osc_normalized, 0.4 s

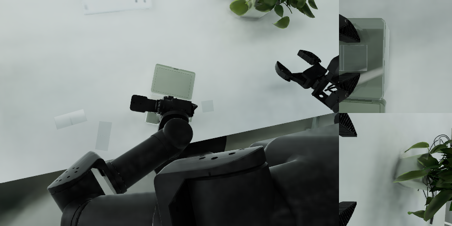R 263 -327 88, 78 22 -59, 27 -96 -1, 105. L 134 190 19, -1 0 -100, 94 -34 -1, 53. Camera 134 314 857, -1 -17 -98, -18 -97 17

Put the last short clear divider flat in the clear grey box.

[0.000, 0.000, 0.000, 0.000, 0.000, 0.000, -1.00, 0.014, 0.006, -0.003, -0.001, -0.005, -0.001, -0.02]
